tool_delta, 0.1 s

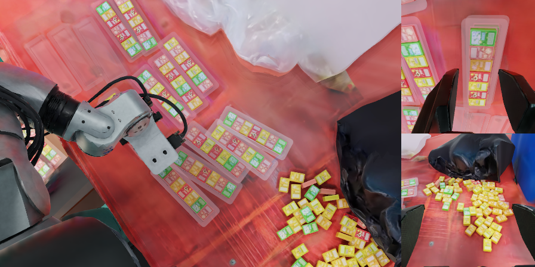R 73 762 -127, 72 32 61, 65 -2 -76, 82. L -110 885 182, -5 100 6, -79 0 -61, 38. Camera 933, 0 98 19, 100 0 0

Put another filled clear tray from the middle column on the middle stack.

L501499498500501500499
